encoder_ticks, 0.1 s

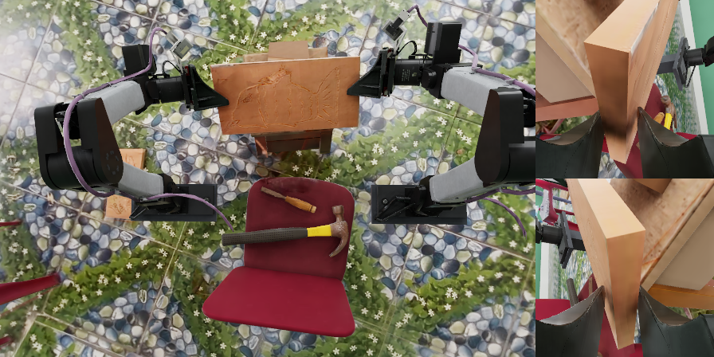R joints 2 99 40 -1 -69 2, 268 -139 427, 15 94 -31, 46 -34 -82, 29. L joints 6 97 36 -12 72 10, 248 176 421, 20 -94 -29, -42 -35 84, 29. Camera 0 5 1219, 7 7 -100, 1 -100 -7
2073,3171,2499,2042,1265,2067,29,2119,3147,2462,1913,2871,2161,29

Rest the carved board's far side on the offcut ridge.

2080,3188,2526,2048,1264,2081,0,2107,3165,2502,1927,2858,2153,0
